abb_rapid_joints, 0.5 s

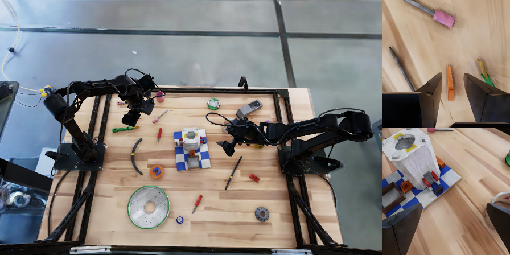R joints -8 74 27 3 12 23, 81 -140 87, 31 66 -69, 83 -54 -14, 80. L joints 45 98 60 -51 -1 62, 204 254 59, 3 0 -100, -95 30 -2, 27. Camera -314 6 1024, 42 0 -91, 1 -100 1
T_ROB_R: MoveAbsJ [-7.9,73.9,26.7,3.3,11.8,22.6], vmax, fine, tool0;
T_ROB_R: g_MoveTo 79.8;
T_ROB_L: MoveAbsJ [44.8,97.7,60.2,-51.2,-1.5,61.9], vmax, fine, tool0;
T_ROB_L: g_MoveTo 26.6;

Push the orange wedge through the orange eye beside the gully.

T_ROB_L: MoveAbsJ [45.7,98.9,61.3,-52.9,-3.5,63.4], vmax, fine, tool0;
T_ROB_L: g_MoveTo 25.3;
